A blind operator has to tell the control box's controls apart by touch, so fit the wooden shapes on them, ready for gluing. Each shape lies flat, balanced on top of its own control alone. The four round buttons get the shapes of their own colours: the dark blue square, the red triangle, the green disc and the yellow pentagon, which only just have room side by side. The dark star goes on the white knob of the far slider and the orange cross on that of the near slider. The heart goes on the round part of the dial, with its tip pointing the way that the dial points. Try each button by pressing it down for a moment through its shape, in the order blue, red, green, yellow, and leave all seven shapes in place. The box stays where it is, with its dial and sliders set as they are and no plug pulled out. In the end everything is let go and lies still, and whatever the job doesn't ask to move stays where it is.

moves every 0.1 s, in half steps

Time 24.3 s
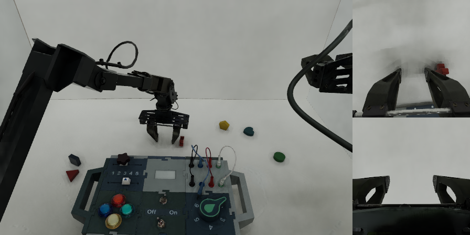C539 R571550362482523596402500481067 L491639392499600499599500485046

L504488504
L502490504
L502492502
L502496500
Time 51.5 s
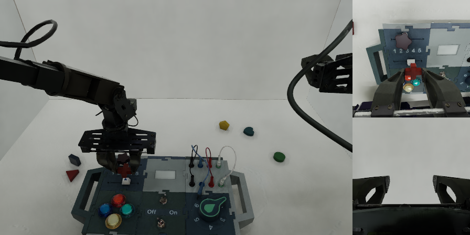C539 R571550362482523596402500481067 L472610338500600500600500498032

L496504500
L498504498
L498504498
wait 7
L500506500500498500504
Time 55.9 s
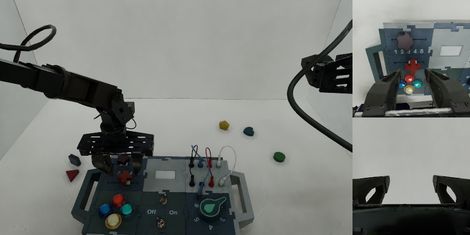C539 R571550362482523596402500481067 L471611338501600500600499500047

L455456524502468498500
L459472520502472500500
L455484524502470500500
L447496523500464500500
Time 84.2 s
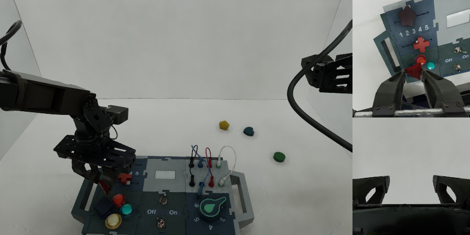C539 R571550362482523596402500481067 L464608328500600501596500473030

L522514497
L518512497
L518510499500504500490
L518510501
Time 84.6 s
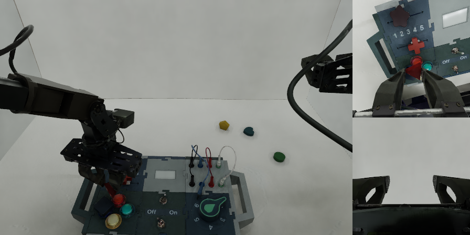C539 R571550362482523596402500481067 L467609328500600501596500472030

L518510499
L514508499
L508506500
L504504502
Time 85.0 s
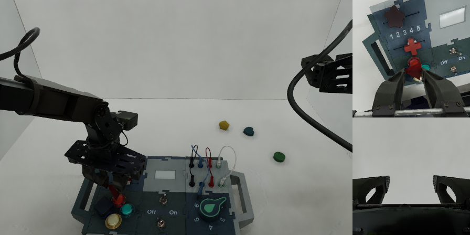C539 R571550362482523596402500481067 L468610327500600501596500471030

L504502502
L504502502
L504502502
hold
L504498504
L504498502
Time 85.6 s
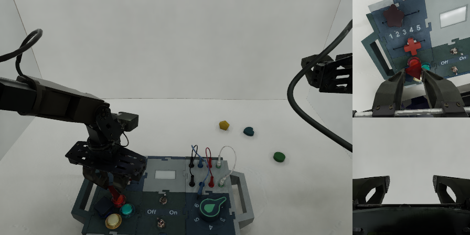C539 R571550362482523596402500481067 L468611327500600500596500471030

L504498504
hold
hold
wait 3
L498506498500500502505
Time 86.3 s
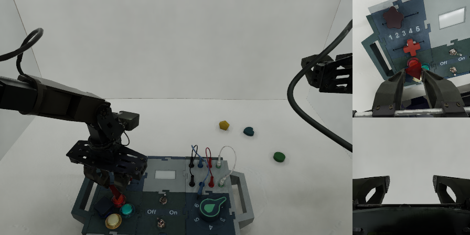C539 R571550362482523596402500481067 L469610327500600500596500471030

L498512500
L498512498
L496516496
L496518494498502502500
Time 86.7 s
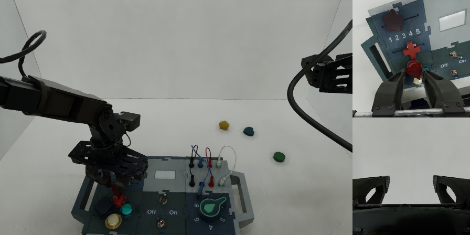C539 R571550362482523596402500481067 L469612328500600501596500471030

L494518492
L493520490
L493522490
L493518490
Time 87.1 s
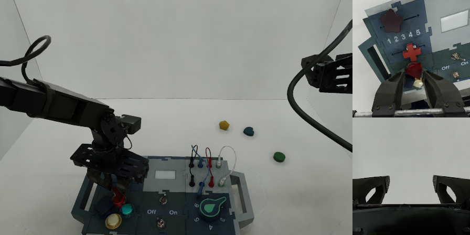C539 R571550362482523596402500481067 L469614329500600501596500471030

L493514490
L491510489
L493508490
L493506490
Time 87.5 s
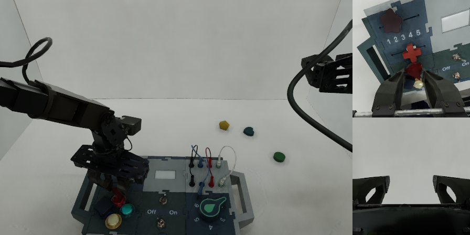C539 R571550362482523596402500481067 L469615328500600501596501471030

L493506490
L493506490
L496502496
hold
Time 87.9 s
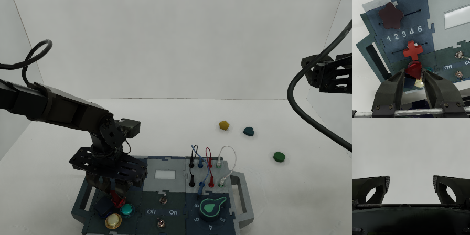C539 R571550362482523596402500481067 L468616327499600500596501470030

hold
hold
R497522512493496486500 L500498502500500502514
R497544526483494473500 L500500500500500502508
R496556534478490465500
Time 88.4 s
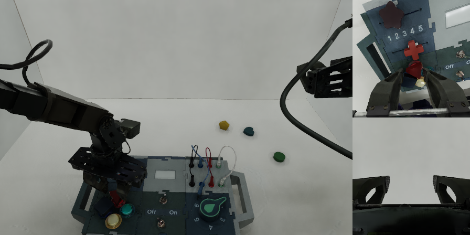C539 R570554363482529594402506479067 L468616327498600500595502470039

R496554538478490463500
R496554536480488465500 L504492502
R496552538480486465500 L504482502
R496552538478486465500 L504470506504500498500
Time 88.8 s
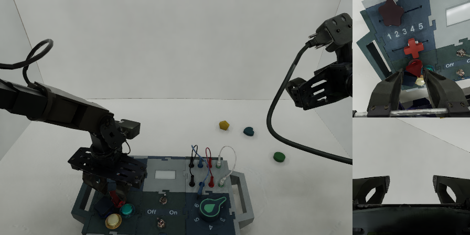C539 R569567370484548586409527467067 L468615326497600499595502470038

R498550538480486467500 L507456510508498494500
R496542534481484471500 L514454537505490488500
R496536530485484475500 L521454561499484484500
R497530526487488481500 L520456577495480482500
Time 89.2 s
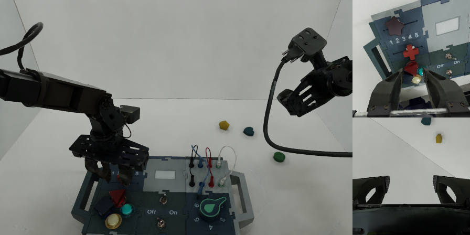C539 R569577374485561577420538454067 L470608332503600500597497474038

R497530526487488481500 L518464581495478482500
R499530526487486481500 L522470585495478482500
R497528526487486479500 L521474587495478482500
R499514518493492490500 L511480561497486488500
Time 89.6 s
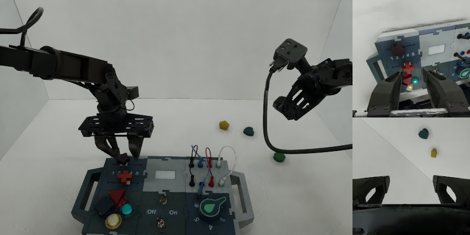C539 R568583378487569571428542445067 L474604344512599496598487486038

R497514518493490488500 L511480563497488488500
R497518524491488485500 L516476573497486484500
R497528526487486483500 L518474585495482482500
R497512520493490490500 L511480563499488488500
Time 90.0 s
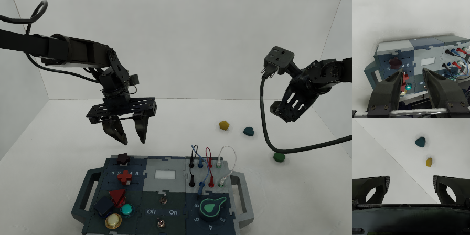C539 R568589381488576563437544436067 L477602355521598494598479495038

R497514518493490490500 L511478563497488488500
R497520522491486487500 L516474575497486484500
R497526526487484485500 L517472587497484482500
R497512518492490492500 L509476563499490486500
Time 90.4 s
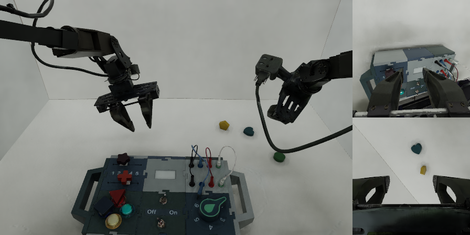C539 R567595384489582556447543427067 L480600366529595492596471503038

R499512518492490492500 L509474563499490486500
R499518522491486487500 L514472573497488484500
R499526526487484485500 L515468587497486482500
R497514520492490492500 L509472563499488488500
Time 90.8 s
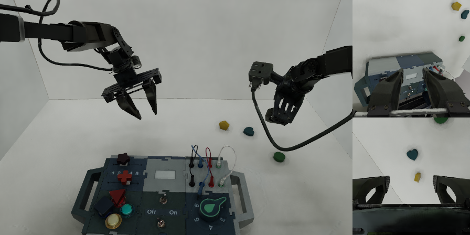C539 R567600386491586549455541420067 L483598376536593490593465509038

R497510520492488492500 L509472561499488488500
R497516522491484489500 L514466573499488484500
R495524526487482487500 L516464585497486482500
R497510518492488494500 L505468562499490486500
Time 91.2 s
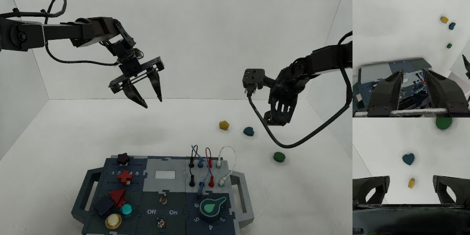C539 R567606389493591541467536413067 L486596388544589489589458517038

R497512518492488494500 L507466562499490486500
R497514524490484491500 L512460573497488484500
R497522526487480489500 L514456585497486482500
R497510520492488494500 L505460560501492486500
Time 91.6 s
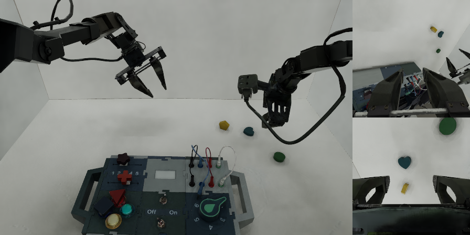C539 R566611392494595532478530407067 L489594399552585488584452525038

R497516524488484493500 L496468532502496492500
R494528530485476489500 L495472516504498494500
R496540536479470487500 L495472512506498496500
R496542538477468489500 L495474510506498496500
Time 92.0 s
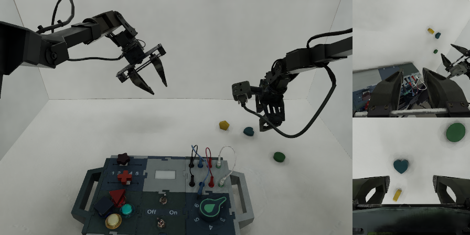C539 R566620396497598520495519402067 L489593400553584487583451526038

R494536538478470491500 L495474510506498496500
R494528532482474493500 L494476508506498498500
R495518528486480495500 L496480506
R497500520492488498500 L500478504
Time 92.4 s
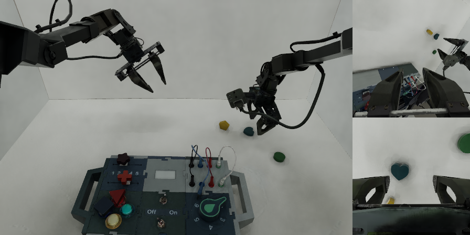C539 R565628400499600506511506401067 L488592401554584489583450526038

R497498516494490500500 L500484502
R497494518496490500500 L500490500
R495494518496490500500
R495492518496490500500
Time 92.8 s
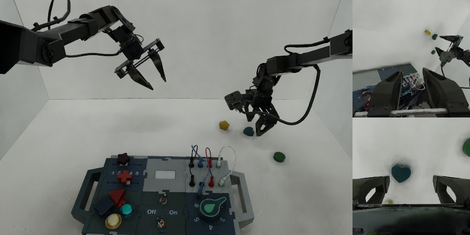C539 R565631402500600501517501401067 L488590402554584490583450525038

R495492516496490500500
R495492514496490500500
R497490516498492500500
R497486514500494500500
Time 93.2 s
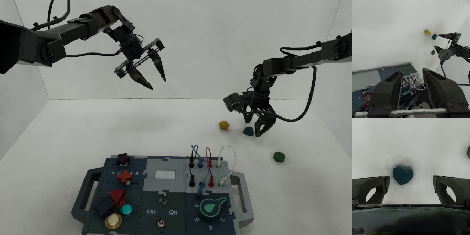C539 R565634403501600496522496402067 L488590402554584490583450525038

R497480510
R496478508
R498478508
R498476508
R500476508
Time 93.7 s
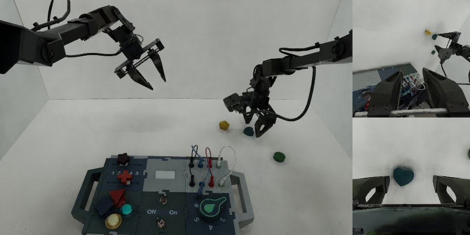C539 R565634403501600496522495403067 L488590402554584490583450525038

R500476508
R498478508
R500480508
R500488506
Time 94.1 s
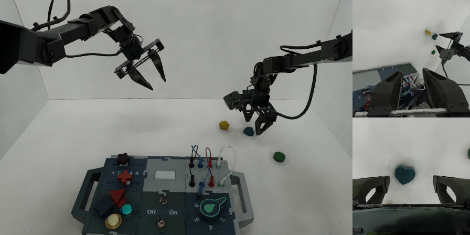C539 R565632404501600497523497403067 L488590402554584490583450525038

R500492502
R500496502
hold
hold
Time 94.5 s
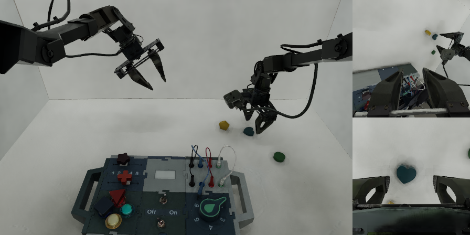C539 R565631405501600497523497403067 L488590402554584490583450525038

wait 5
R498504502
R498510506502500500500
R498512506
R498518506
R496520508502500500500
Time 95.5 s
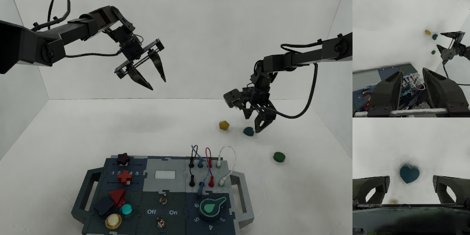C539 R565631406500600500523500403067 L488590402554584490583450525038

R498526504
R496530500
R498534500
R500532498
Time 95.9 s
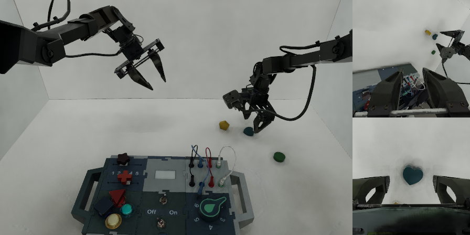C539 R564633407500600501523501403067 L488590402554584490583450525038

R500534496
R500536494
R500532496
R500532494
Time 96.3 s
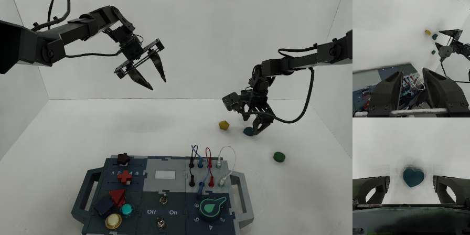C539 R564635408500600501523501403067 L488590402554584490583450525038

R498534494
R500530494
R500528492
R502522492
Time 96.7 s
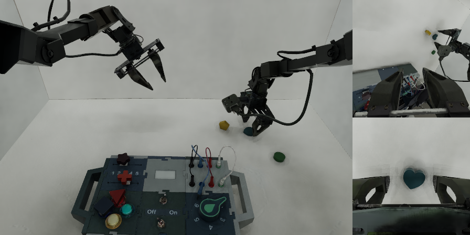C539 R564637408500600501523501403067 L488590402554584490583450525038

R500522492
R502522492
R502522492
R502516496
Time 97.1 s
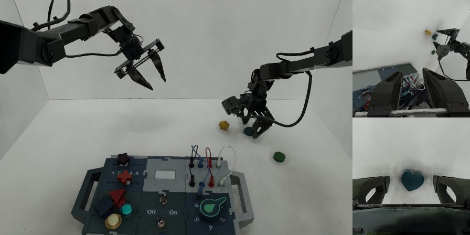C539 R564638407500600500523500403067 L488590402554584490583450525038

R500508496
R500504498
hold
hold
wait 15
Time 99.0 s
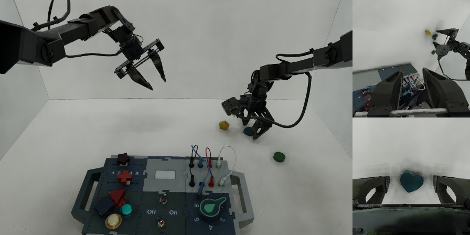C539 R564639407501600500523499403067 L488590402554584490583450525038

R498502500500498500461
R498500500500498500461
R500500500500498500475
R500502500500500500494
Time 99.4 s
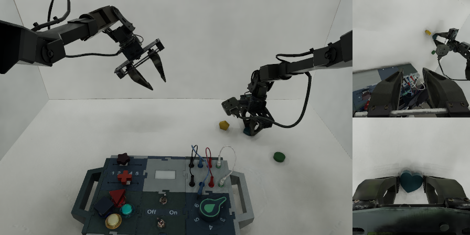C539 R564639407500600500523500403035 L488590402554584490583450525038

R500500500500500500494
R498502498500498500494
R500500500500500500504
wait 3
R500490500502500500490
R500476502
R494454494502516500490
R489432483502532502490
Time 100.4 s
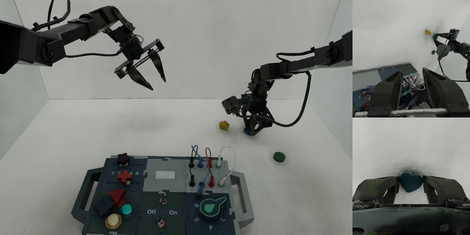C539 R564637406501600499517499401035 L488590402554584490583450525038

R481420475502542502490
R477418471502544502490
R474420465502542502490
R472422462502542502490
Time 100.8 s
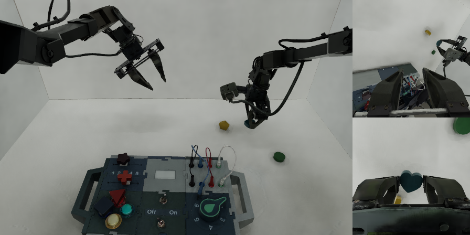C539 R561625401500600499489499401035 L488590402554584490583450525038

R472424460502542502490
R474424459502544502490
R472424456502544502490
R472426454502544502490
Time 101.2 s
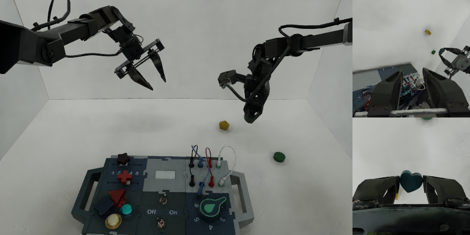C539 R558615395500600499464499407035 L488590402554584490583450525038

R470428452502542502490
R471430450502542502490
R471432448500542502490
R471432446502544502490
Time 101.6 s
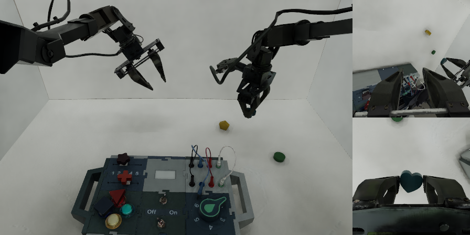C539 R553603386500600499437500423035 L488590402554584490583450525038

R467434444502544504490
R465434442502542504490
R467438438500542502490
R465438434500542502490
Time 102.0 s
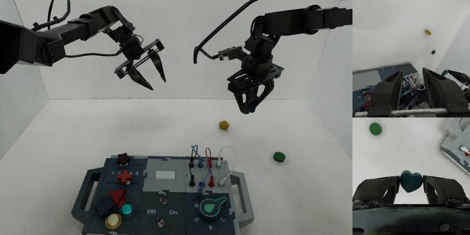C539 R547592376499600500417499444035 L488590402554584490583450525038

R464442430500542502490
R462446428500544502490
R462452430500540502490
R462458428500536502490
